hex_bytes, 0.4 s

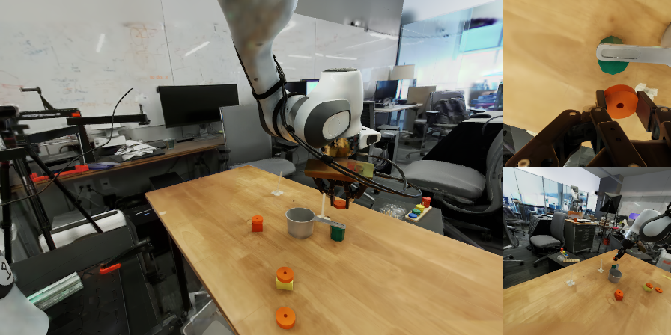R 227 292 542, 15 96 22, -86 2 51, 36. Camera 403, -2 31 95, 100 6 0

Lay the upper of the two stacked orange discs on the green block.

80080080080580A804FFF
